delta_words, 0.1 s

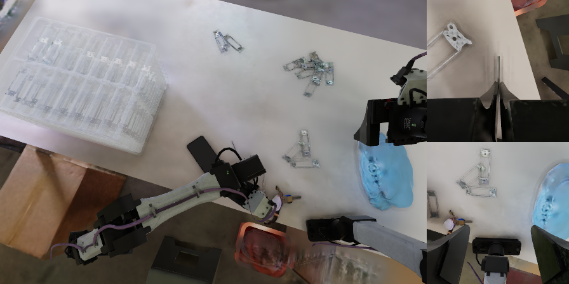R 404 506 156, -5 91 41, 100 1 10, 81. L 92 757 8, 42 84 -36, -60 -4 -80, 2. Camera 788, 0 97 26, 100 0 0

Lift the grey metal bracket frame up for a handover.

R left 50 down 41 near 18 cw 4 close 5 L left 44 up 85 away 32 tipaway 1 ccw 16 tipleft 1 close 2
